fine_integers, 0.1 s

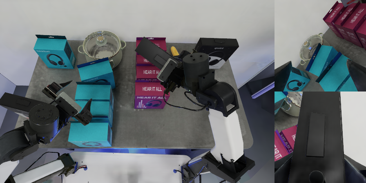R 343 -130 456, 78 27 -57, 62 -50 61, 62. L 232 184 432, 88 -26 -40, -46 -68 -57, 87. Camera -9 -2 945, 44 -2 -90, 3 -100 4
34332,-13049,45579,21661,14312,13274,6162,23175,18398,43198,-21810,11447,-15912,8716

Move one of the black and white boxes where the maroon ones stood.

36420,-18608,45594,23916,9360,12616,2115,23266,22160,38553,-23892,5816,-14852,8780
